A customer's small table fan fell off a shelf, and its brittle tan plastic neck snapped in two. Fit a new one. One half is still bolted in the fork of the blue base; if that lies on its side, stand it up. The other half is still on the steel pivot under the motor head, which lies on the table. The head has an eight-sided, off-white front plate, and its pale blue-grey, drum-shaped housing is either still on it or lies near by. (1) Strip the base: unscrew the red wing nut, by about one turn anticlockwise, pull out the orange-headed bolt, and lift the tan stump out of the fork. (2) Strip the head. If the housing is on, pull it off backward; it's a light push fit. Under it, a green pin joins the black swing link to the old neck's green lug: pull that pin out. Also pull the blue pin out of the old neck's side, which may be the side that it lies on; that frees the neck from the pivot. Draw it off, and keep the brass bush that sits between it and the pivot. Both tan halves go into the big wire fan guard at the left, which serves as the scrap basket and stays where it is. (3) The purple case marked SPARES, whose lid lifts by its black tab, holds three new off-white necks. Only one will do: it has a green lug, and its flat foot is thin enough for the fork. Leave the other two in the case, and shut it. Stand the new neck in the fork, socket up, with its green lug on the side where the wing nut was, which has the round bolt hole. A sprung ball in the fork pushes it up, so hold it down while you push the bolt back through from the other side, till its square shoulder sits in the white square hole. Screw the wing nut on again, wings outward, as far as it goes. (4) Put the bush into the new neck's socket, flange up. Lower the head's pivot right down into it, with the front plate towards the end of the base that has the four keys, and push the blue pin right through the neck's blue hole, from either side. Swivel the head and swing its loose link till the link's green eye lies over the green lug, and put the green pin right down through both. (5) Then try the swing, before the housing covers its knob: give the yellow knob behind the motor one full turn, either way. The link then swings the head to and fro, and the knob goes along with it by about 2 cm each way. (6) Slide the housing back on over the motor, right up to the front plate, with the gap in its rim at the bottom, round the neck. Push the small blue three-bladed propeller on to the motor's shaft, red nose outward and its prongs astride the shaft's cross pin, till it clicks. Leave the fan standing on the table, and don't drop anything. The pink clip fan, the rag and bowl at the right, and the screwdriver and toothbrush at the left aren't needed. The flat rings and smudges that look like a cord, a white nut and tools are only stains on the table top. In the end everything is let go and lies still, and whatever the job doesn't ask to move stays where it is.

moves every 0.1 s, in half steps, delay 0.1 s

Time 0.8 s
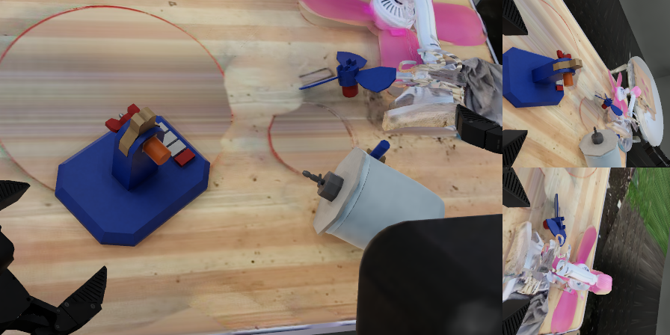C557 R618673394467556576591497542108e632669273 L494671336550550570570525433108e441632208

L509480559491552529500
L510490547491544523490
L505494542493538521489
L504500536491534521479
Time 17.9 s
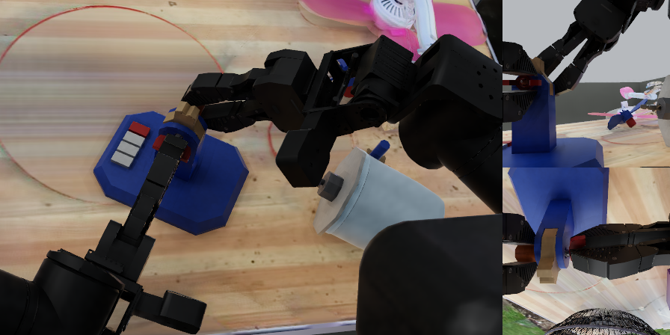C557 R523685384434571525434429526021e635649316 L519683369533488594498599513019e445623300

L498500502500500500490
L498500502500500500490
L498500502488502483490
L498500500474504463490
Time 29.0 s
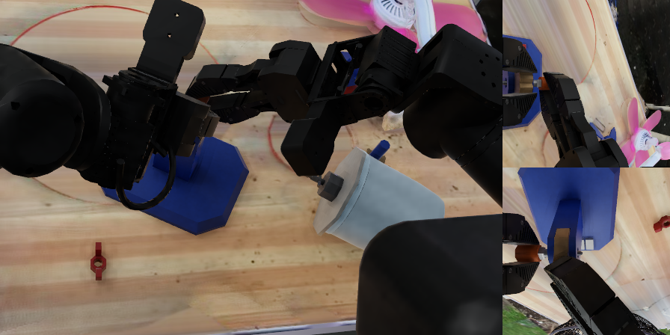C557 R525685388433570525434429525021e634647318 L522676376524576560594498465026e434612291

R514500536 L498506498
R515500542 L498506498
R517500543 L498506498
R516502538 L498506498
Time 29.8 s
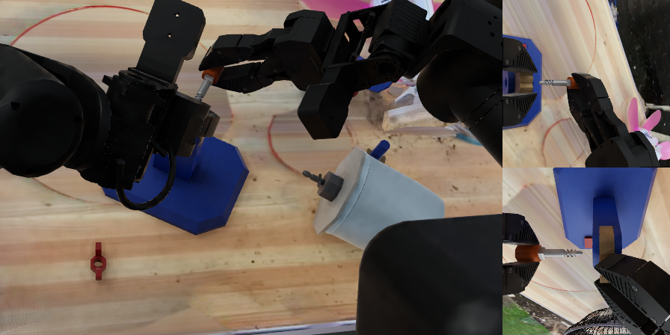C557 R529685400433570525435429525021e631642324 L522676376524576560594498465026e434612291

R500504498 L498506498
R500504498 L498506498
R500504498 L498506498
R500504498 L498506498
R500504498 L498506498
R500504498 L498506498
R500504498 L498506498
L498506498
L498506498
L498506498
L498506498
L498500498
L498496498
L498484498
L500472498
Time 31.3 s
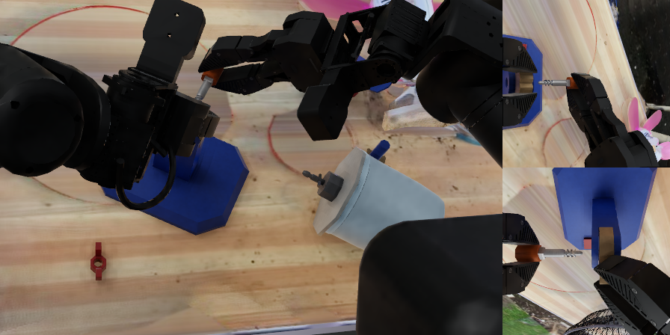C557 R529685399433570525434429524021e631642324 L521676376524577559594498465026e434612291

L502458502
L503450505
L501444506
L501436506
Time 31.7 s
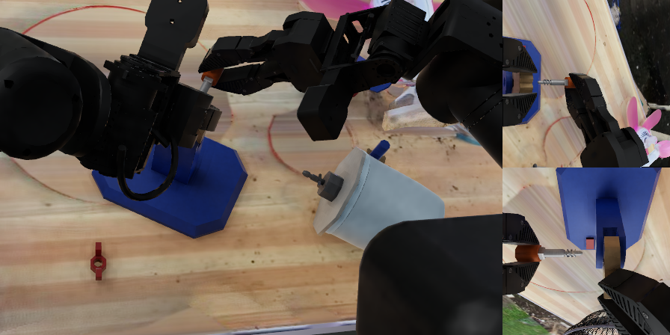C557 R529685399433570525434429524021e631643324 L521670375524578558594498465026e433609291

L482424508502496498490
L460414511500490498490
L415422520500480498490
L382438522498472498490
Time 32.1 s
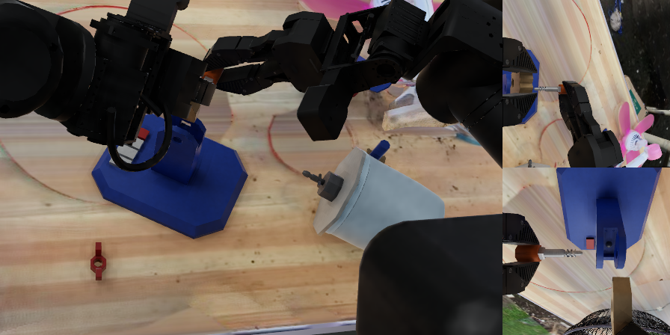C557 R529685399433570525434429524021e631643324 L515658375522579558595496469026e431603288

L363460524498470500490
L367468525500472500490e475476449
L365484525500476500490e478480452
L363494526500478502490
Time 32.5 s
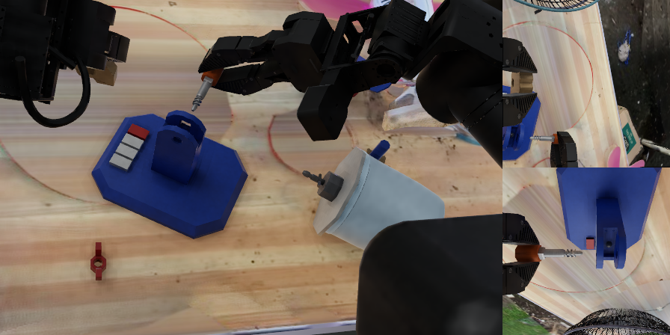C557 R529685399433570525434429524021e631643324 L489653378511580558599495488026e426600278

L361500526499476504490
L363500524502476502490
L364502522502478502490
L360502521501478504490
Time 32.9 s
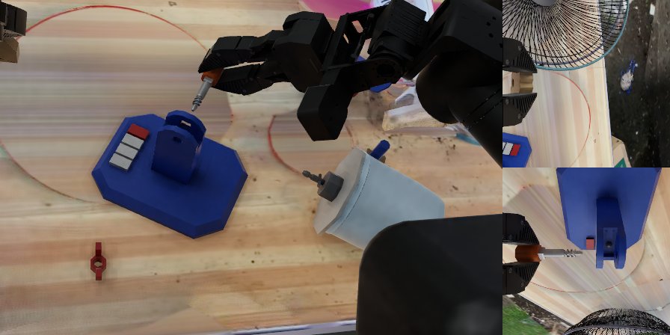C557 R529685399433570525434429524021e631643324 L462655383500581558600498503026e423599271

L365506525503480505490
L369512525505480505490
L384532533503482505490
L394546543503484503490
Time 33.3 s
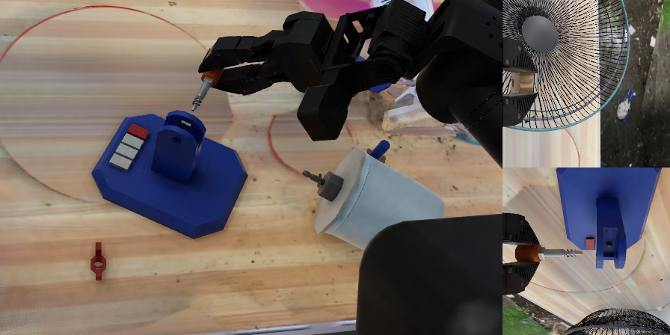C557 R529685399433570525434429524021e631643324 L435659387489580558599502516026e422600269

L411564556506486499490
L418576563508488500490
L428588566506490499490
L429590568506490499490
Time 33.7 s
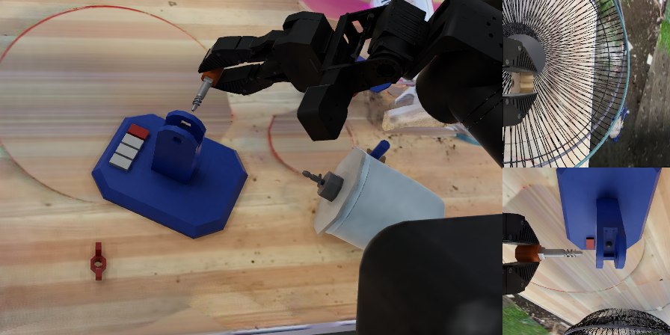C557 R529685399433570525434429524021e631643324 L417673398484578560597501525026e425604276

L450580546504492499490
L470570524e524522538
L487544511e514512522
L494526507
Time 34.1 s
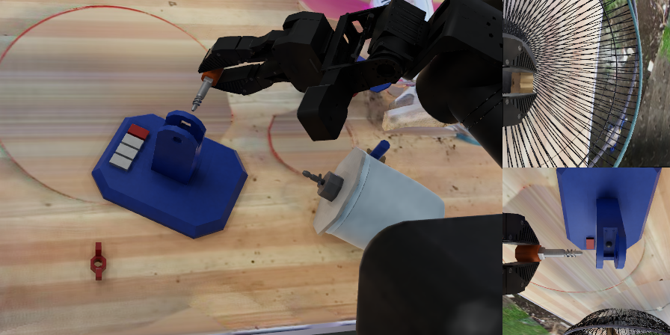C557 R529685399433570525434429524021e631643324 L409689406482577561596500529026e430609286

L499504506504500501522
L503498507502500500522
L505492507502500498518
L503492507502500498508
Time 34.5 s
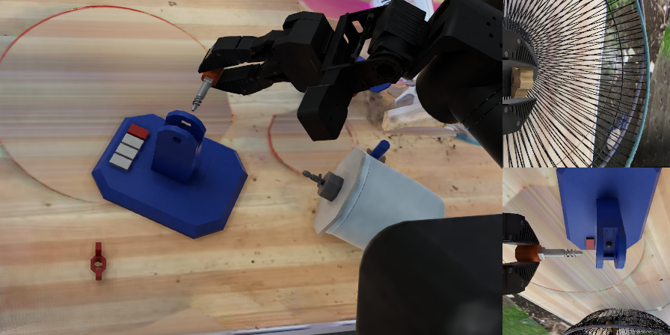C557 R529685399433570525434429524021e631643324 L408692406481577561596500529042e431610287

L503490507
L503490507
L501490506
L501490506
L503490507
L503490507
L503490507
L503490507
L503490507
L501492506
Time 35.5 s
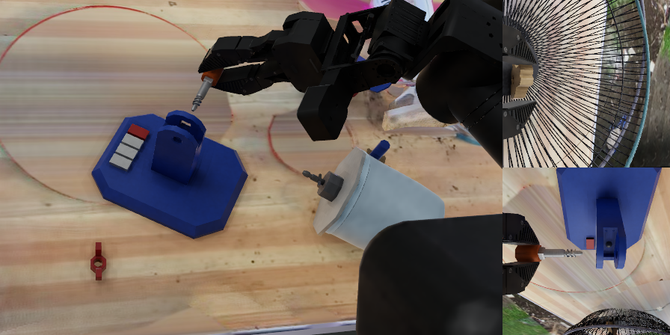C557 R529685399433570525434429524021e631643324 L409692406482577561596500529046e431610287

L499494504
L499494504
L499494504
L499496504
L500496502
L502496502
L502496502
L502496502
L502496502
L500496502
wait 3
L501478496
L504460491
L508426475507506504500
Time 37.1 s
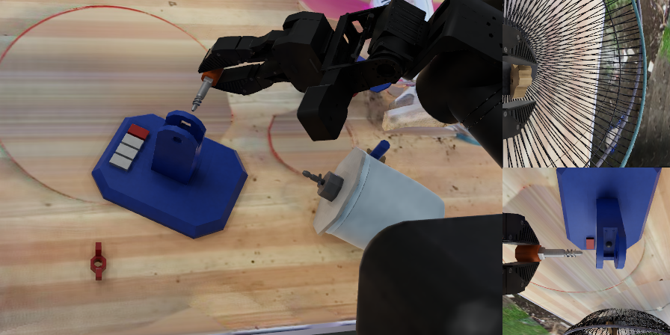C557 R529685399433570525434429524021e631643324 L408689405482577561596500529046e430609284

L515404462511514507500
L517396436525534518500
L526396422537552527500
L533420401537560527500
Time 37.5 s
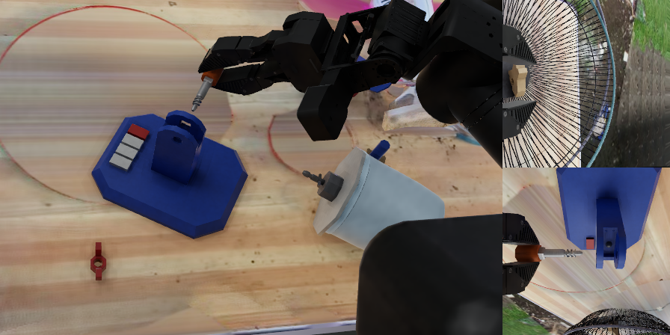C557 R529685399433570525434429524021e631643324 L410670396486566574599507512046e422604266

L545432404535566528500
L553456403530570531500
L555478402523572532500
L559498403517574535500
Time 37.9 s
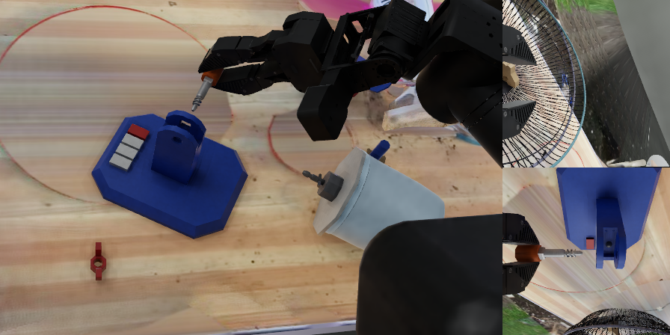C557 R529685399433570525434429524021e631643324 L419656377515545588589532468046e420605240

L552506405514574536500
L550508407508574537500
L543504409505574540500
L540492417503576542491
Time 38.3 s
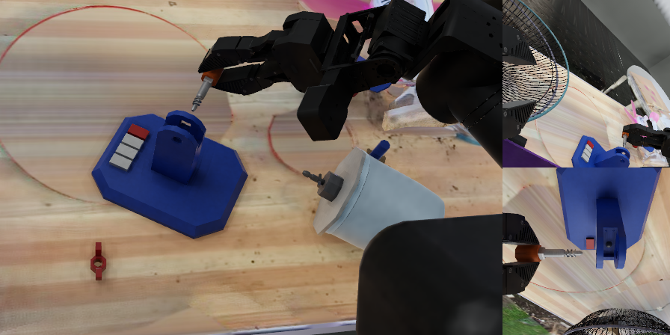C557 R529685399433570525434429524021e631643324 L432656356550547573548555432046e420605237

L534486422499574541491
L531488427498574543487
L531492427498574545491
L529510435500574547490
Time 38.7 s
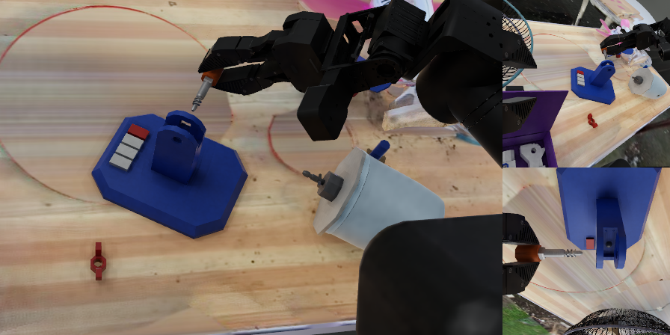C557 R529685399433570525434429524021e631643324 L440655338564566538487559420036e420605245

L526524438503572548493
L525550442505572550494
L525564446507572551500
L526582450507574551500
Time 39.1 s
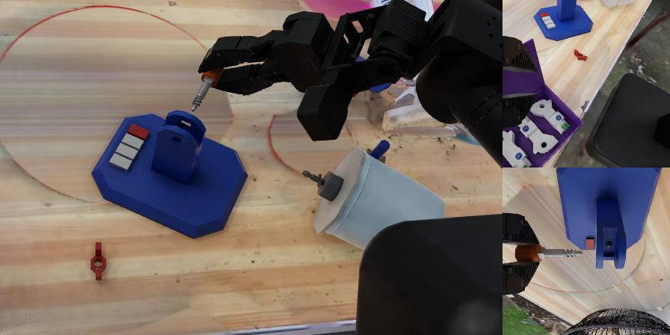C557 R529685399433570525434429524021e631643324 L444664324547588509431543443028e420604253

L523592454509574549500
L525592454508570547500
L525588454508566545500
L524564467505550532500
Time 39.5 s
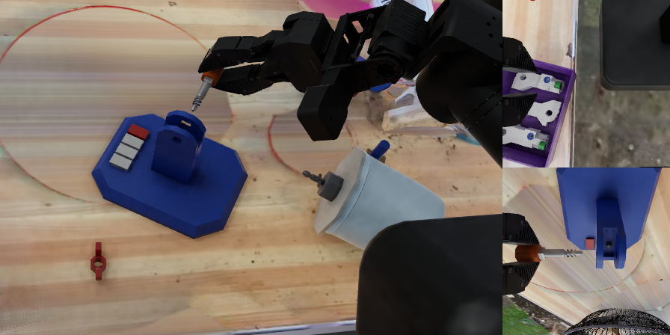C557 R529685399433570525434429524021e631643324 L446683315513599499402513487027e420604256

L522542474504534519500
L511522488502516509500
L508508492
hold
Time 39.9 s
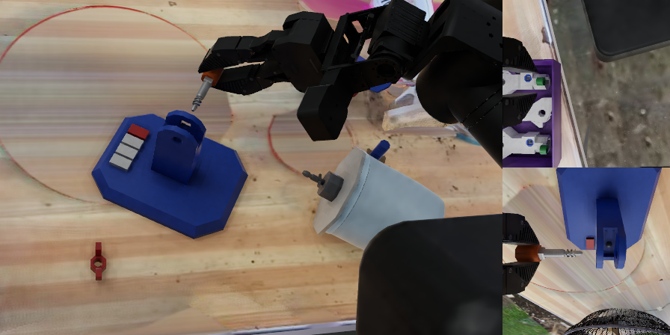C557 R529685399433570525434429524021e631643324 L449690311500600500400500508027e420605256

hold
L502516498
L505528497498498500500
L505542497
L505552497
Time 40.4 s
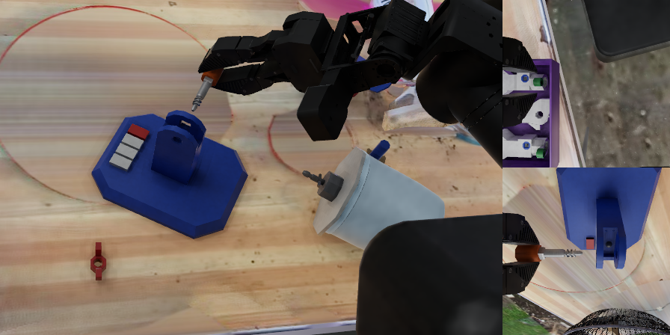C557 R529685399433570525434429524021e631643324 L449694311500600500400500507027e420605256

L503542497
L503530497
L500516500500500500479
L500506498500500500479
